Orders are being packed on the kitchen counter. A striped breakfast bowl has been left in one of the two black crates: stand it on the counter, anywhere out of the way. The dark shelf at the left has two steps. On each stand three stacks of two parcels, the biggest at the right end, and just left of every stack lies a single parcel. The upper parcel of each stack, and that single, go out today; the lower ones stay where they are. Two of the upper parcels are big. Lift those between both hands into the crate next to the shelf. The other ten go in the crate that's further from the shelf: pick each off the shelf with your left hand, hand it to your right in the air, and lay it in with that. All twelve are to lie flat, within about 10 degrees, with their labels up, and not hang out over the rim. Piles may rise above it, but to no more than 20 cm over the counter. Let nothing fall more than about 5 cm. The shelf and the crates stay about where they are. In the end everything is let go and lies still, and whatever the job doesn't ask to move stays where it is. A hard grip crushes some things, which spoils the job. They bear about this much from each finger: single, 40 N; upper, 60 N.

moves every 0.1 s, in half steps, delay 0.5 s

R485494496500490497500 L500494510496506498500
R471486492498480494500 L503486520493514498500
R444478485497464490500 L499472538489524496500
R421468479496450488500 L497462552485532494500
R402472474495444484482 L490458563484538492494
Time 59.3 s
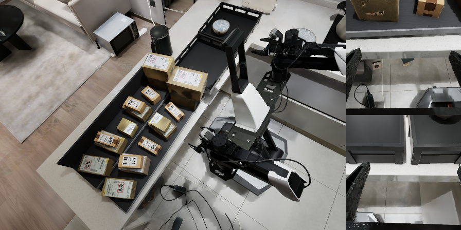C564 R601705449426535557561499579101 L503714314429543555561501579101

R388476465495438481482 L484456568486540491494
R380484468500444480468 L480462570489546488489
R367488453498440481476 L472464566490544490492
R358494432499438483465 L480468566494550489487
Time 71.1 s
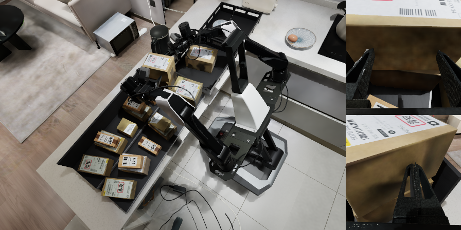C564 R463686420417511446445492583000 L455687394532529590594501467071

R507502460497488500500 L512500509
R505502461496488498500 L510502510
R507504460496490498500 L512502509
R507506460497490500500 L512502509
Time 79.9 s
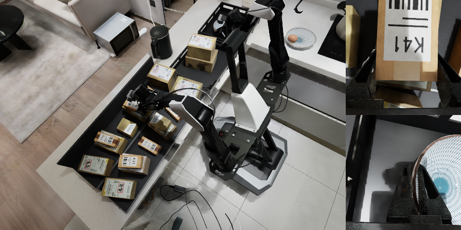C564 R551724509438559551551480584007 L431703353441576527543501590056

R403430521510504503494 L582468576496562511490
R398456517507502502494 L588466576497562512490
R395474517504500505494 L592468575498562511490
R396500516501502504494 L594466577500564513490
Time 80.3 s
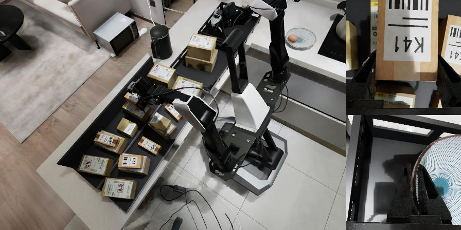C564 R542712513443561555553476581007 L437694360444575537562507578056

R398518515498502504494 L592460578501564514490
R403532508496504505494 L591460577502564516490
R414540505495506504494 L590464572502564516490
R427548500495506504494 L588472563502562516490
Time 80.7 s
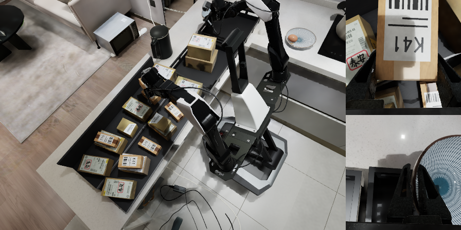C564 R526703516444558560556473578007 L451689373456573552585516550056

R437550500495506504494 L586474557502562516490
R453558501 L588474553505562516490
R462564503500502503494 L588474553506560518490
R475560504 L584478554506550515490
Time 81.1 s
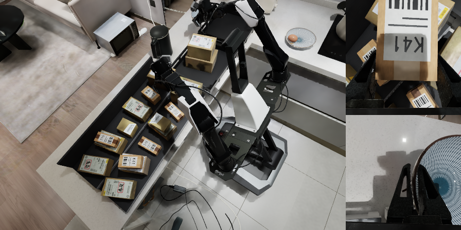C564 R509706519445558561559476577007 L468683387475570567596527508056

R482548503 L582480558508540511490
R487528502 L563488547505524506490
R491516502 L546494538502512503490
R494510499 L523494520503506500490
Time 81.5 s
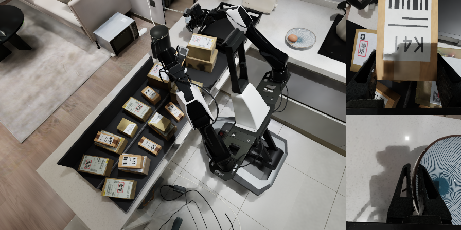C564 R499717520447559561562479575007 L485679398496568573586540467056

R496500498 L510494507
R498502497 L501492502
R498502497 L500492500
R498500497 L500494500
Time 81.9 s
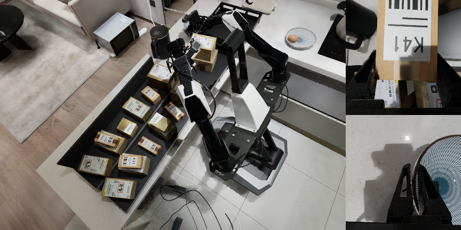C564 R496725521447558562563479574007 L499676408509566574573546450056

R498502497 L503496500
R498502497 L502496499
R498502497 L502496499
R498502497
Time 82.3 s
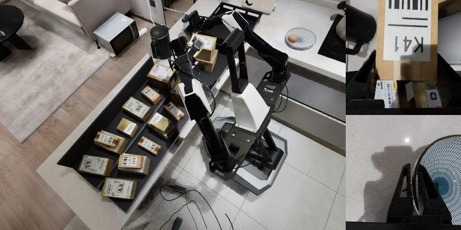C564 R496725521446557562564479574007 L500677410510566574572547449056

hold
hold
R500500497500500500529
R500500497500500500529
R500500500500500500521
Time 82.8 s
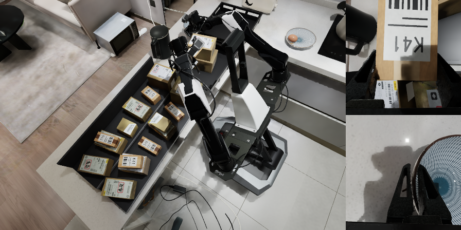C564 R496725521446557562564479574007 L500676410510566574572547449056

R502496503
R501494504
R501494504
R501496502
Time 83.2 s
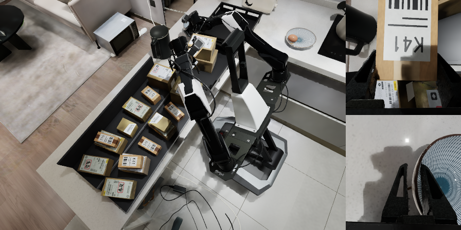C564 R496725520446557562564479574031 L501676410510566575572547449056

R498476497
R492454493
R492418476499486498500
R492390456498476497500
R506374432499462496500
R515368414502452496500
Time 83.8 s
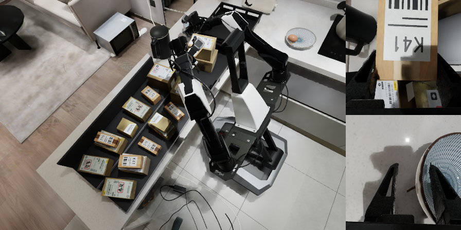C564 R496726520447558562563479574035 L501676410510566575572547449056

R531376399502450496510
R533380392503450498510
R533390385506450498517
R526396379509450498513
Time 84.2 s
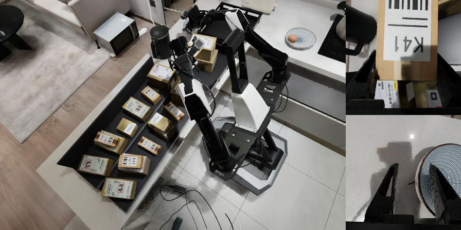C564 R495710513440561551550478584035 L501676410510566575572547449056

R522408373510450497519
R516416369512448499513
R518426365513446500517
R523434365513444500512
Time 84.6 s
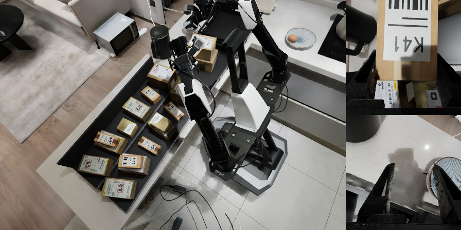C564 R499694495430564531520475595047 L501676410510566575572547449056

R534440366513442500512
R539446370511442502507
R546454375511442504500
R546458379509444506500
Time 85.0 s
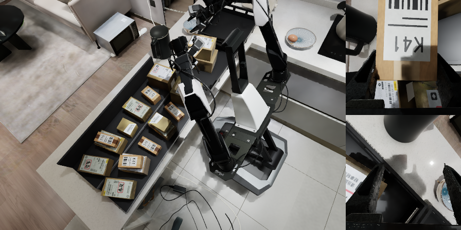C564 R504678467425566507479466592073 L501676410510566575572547449056

R540468394506454505500
R530478407506460505500
R512490433504474502500
R498498451501488502500
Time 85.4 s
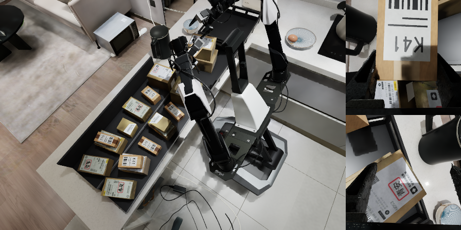C564 R510669441427566483445458572085 L501676410510566575572547449056

R493498475
R496502488
hold
hold
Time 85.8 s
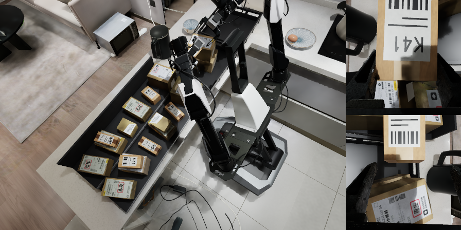C564 R517665423433566467429454553085 L501676410510566575572547449056

hold
R486516495
R473528491
R464548492
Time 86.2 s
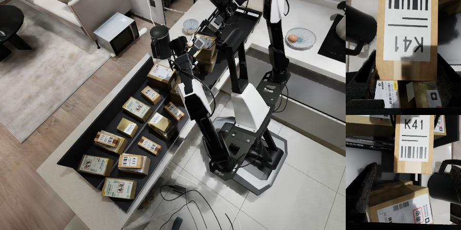C564 R516664420432565466429453552085 L501676410510566575572547449056

R459558496
R470554503500500497481
R479542506500500497481
R492524506500500497460
R498508504500500500460
R498500501500500500460
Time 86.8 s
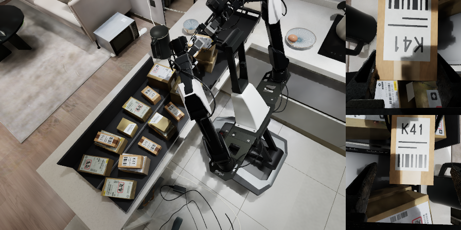C564 R510670419432564466429452552085 L501676410510566575572547449056

R500500503500500500460
R500500503500500500460
L500500500500500500516
L500500500500500500516
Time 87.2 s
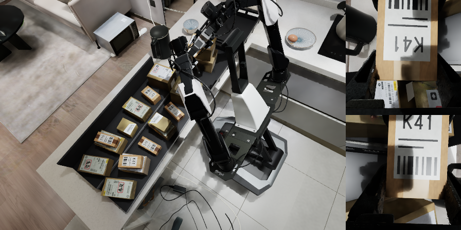C564 R507676419433565466428454552056 L501676410510566574572547449056

L500500500500500500513
hold
hold
hold
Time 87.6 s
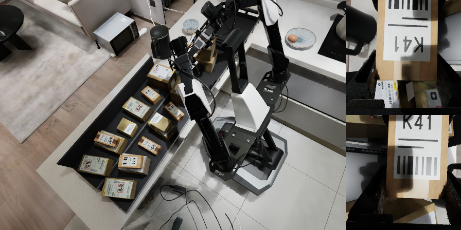C564 R507676419433565466428454552056 L501676410510566574572547449057

hold
R508498514 L484498482497496500500
R515498529498502501490 L469494466499494498500
R523498560494516499490 L432492441495482494500
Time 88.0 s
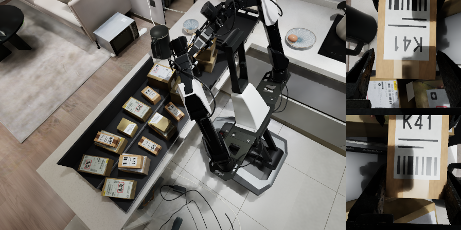C564 R507676419433566466428454552056 L501676410510566575572547449071

R530490583492524499490 L404498423493470490500
R535482602487536500490 L385506411490458487500
R536480611483544501490 L380510405488452484500
R539482608484548502490 L379514401488448484500
R541484604484548502490 L383516398489444486500
R547488598484546502490 L389518393492442486509
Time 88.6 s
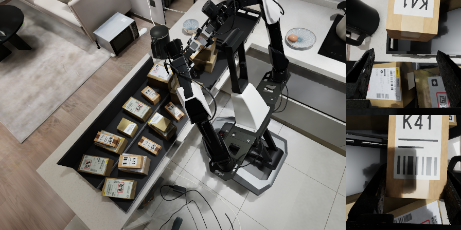C564 R511678428432566468431458558056 L490674401506566575578543456071

R548494597486548501490 L395524389494442485509
R556506593486548501490 L397530385496442488510
R563514590486548501490 L399532383497444490506
R569530588489546498490 L405532379498446491508
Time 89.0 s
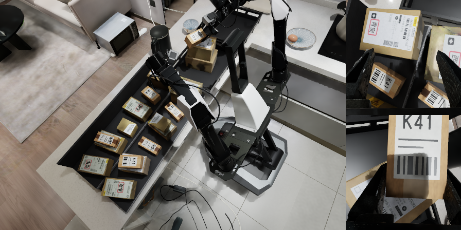C564 R517676449425563481453468582056 L468675383489571570594531483071

R571540584490544497490 L405534379500446493506
R568556579490544493490 L407532377500446493508
R564564577488542491490 L407530377502448493505
R553570580488542491490 L402524378502450493507
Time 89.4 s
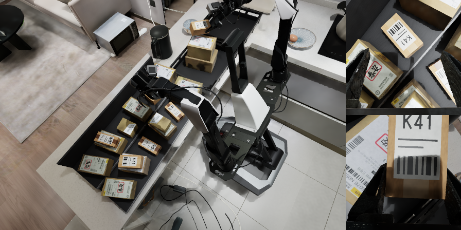C564 R527678467422563499482480596056 L448680362472573562596521519084

R544574585487542492490 L402522378502450493505
R535580586487542492490 L399516381505452494505
R532588589486542491490 L399514383506454495500
R524586577487536492490 L401516379506454495500
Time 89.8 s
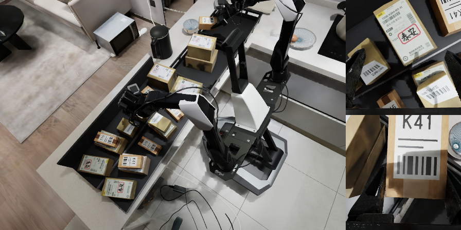C564 R539688483427566516511488599056 L431684340455573551584516552093

R519586568488530494490 L405522379506454495500
R515580549489522496490 L413532375508454497500
R512572536493516498490 L419538373508454497500
R507558520496510498490 L435544384506458498500
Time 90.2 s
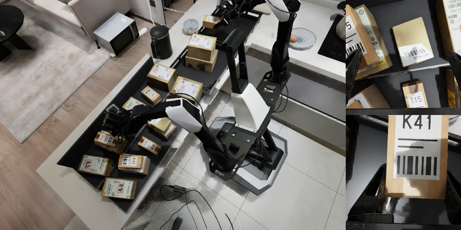C564 R546700499436570530538495592056 L412687318443574537563510577100

R506544508498506497490 L446548396506464498500
R502522503 L466548425504474499500
R501510502 L476542445503480500500
L493534470502488499500
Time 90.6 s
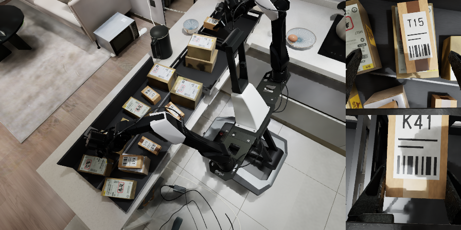C564 R548713508442573535551500586056 L396690298437573525540503591100

L499522483
L504514489
L504504495
L502500496
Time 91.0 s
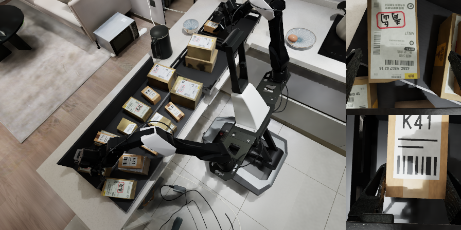C564 R550720510444575536554500584056 L386699281433572514519499598100

L501500494
L501500494
L501502494
L501502494
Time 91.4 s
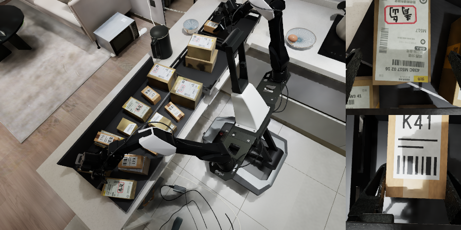C564 R550720511444575536555500584056 L386702279432572512516499599100

L502502496
L500500497
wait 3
R497526500499500498490 L494518502
R497550500495500496490 L488534504502500503500
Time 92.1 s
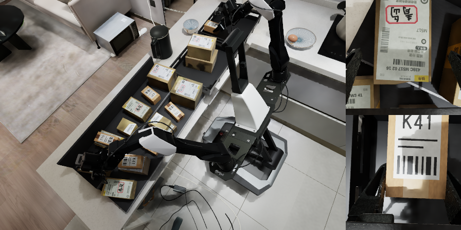C564 R550720511444575536555500584056 L386702279432573512516499599100

R500562497495500496490 L489554506
R503562498 L494568509
R502538496 L498558511502502499491
R500518497 L502542509502502499491
R499504498499498498515 L502524506502500499460
R499502498499498498515 L499508506500502500460
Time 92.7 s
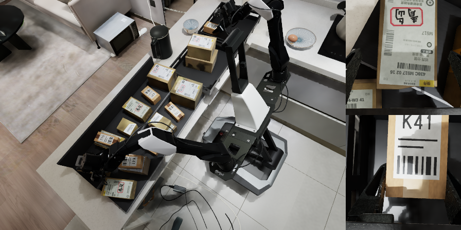C564 R549726511445575536555500583056 L384707277430571511514499599100

R499502498498500501512 L499502506500502500460
L499502506500502500460
L499502506500502500460
L499502506500502500460
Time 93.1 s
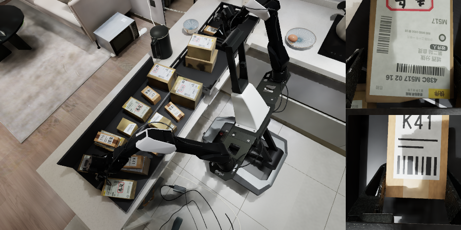C564 R549731511445576536555501583056 L384715278431571511514498599086

L499502506
R500482500 L499478506
R500464500 L498454504
R500442503 L497438500
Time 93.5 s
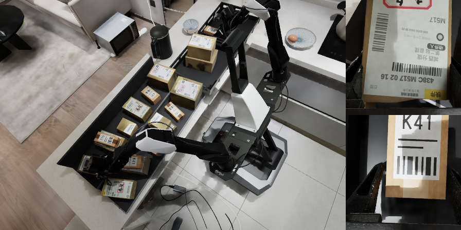C564 R549731511445576536555501583069 L384715278431571511514498599078

R498424504 L494426499
R493424498506494501500 L505424506498504507490
R486430488507490500500 L513428518496508505490
R472428466508478501500 L536416548495520506490
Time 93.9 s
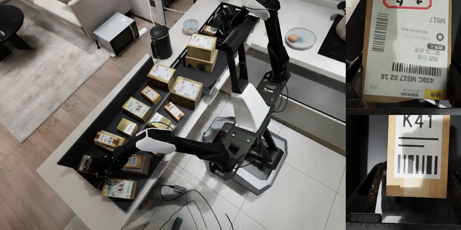C564 R550730510446577534555502583069 L385714279433573512514497599078

R460422447511466502500 L553398570490530510490
R455412434512460503508 L573394593490534510490
R455406424515458504508 L580404605491536512490
R460404417516458505509 L586424613492540509490
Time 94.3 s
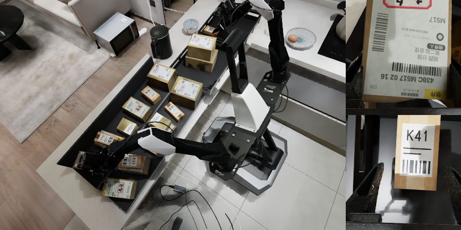C564 R549718509446577534553500585069 L386703281433573514518498598078

R465404414515456506506 L590442618492542506490
R471408412515456506509 L589456621494542505490
R474410409515458506507 L590464625494544505490
R470418405513456508511 L592474628494546505490
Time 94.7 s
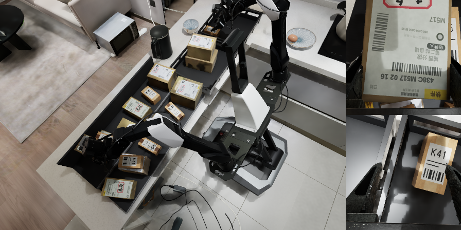C564 R541704497439575524529493596076 L398685297433570524540507592077

R465422404513456508508 L594480627494548505490
R461440402512454506510 L597486625496550505490
R455452398512450506507 L599488623496552505490
R457462397514450505500 L604490620498554507490
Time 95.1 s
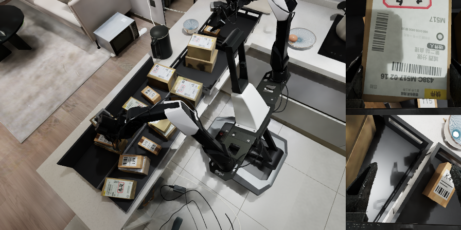C564 R535688480432572511498484599087 L414677321440570539565513575077

R458472399514452505500 L608490619498558507490
R464476397512452506500 L611490614499560508490
R470476395514452505500 L613492613500562510490
R475478398512456506500 L616492610504562512490
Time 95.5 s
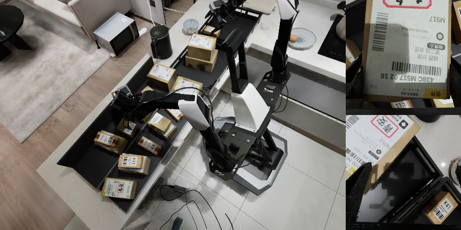C564 R529675463427569497472474592099 L430676342452571552584518552077

R477480400512458509500 L619494608504562512490
R479490416509468506500 L620494605505562514490
R480494427507476502500 L620496605508560514490
R480500447504486502500 L619494600510554513490
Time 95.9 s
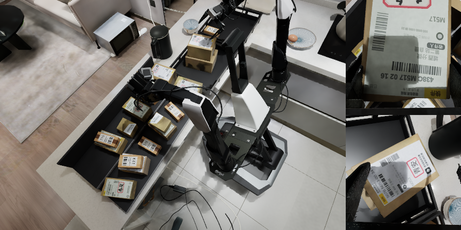C564 R522668441429567478442462572100 L453675368475571566596526509077

R483504461501492502500 L618492596511548512490
R488506481 L604492584510538510490
R494502492 L587490572510528507490
R494500499 L558490554508514504490
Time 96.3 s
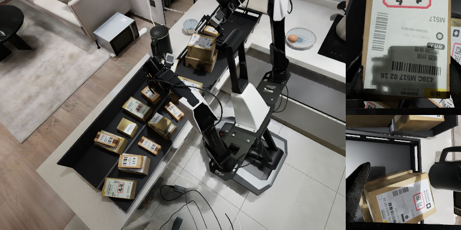C564 R518664425432566467430454554100 L476676388497568573588535470077

L540490540504506502490
L519490521
L507492510
L498494501
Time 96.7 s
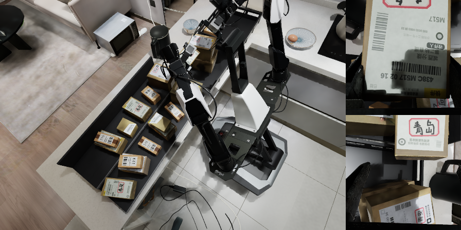C564 R516665420433566465428454551100 L496676405513566574575543449077

L497492500
L497494500
L497494500
L497494500
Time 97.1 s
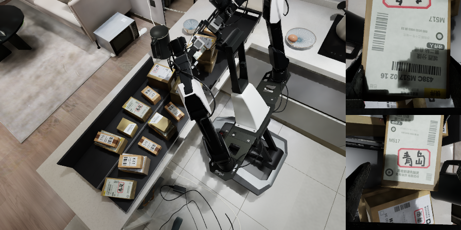C564 R516665420433566465428454551100 L502676410515565575572545447077

L497494500
L497496500
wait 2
R489512496
R477524493498502501500
R468544494497504500500
R466558495
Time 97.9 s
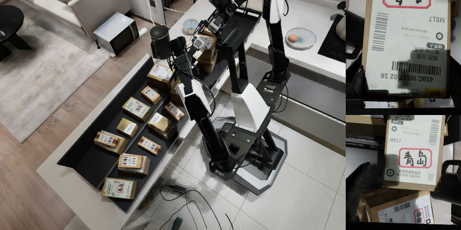C564 R516665420433566465428454551100 L501675410514565575572545448077

R476552501500502497489
R485540504500502497490
R495522504499500498460
R500508503499500498460
R501502504500502500460
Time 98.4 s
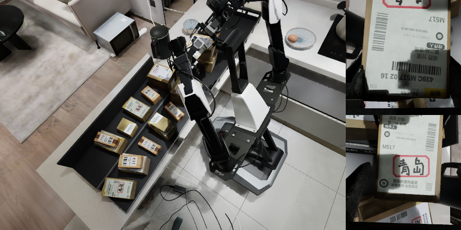C564 R511668419431564466430452553100 L501675410514564575572545448077

R501502504500500500460
R501502502500500500460
R501502504502502499460
R502502503 L503500500500500500516
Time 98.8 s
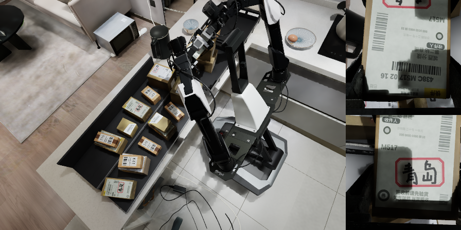C564 R508675419431564466430453554079 L501675410514565575573545448077

L501500502502500499516
L500500500500500500513
L500506500
L503506500
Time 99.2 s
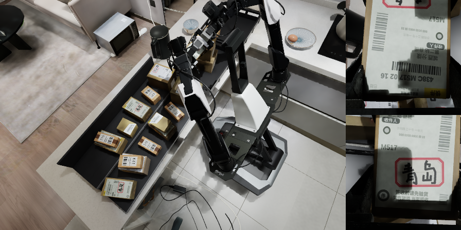C564 R508675419431564466430453554078 L501675410514565575573545448077

L502506499
L502504499
R510496520498502501490 L484500479499498498500
R519494541497504500490 L469494459498494497500
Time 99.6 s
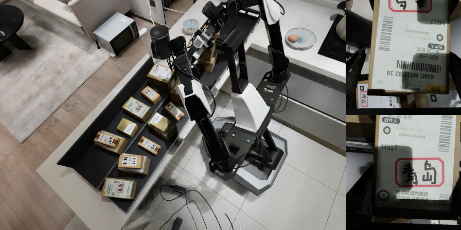C564 R508676419432565467430454554078 L501674410514563576573546449092

R530476583496520501490 L435496424496474491500
R536462611491534502490 L411498402494460485500
R545452629488546501490 L401506387492448483500
R548452637488552501490 L402514384491440482500
R556466636490556500490 L412522381494438482500
R560480638489558498490 L418524382494436485500
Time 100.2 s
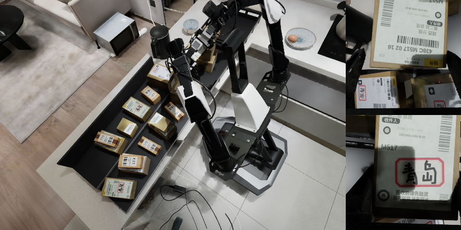C564 R511677426432566469431456558078 L496674403512565575578541452092

R566504630490556497490 L426526376495434486500
R570528625491552494490 L428526376497434490500
R576548613491546492490 L432528371497434492500
R578558609491544492490 L434530370495434494500
